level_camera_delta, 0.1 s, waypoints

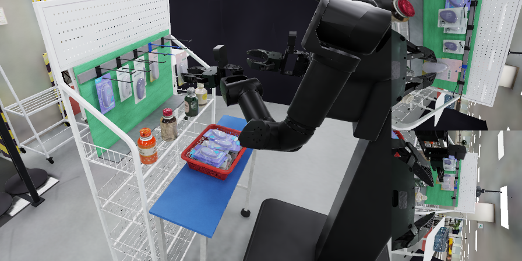R 205 340 1123, -96 -7 28, 29 -9 95, 89. L -46 392 1065, -81 10 58, 56 -15 81, 33. Camera 618, 0 54 84, 100 0 0

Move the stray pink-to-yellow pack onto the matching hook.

L496497508500500501486
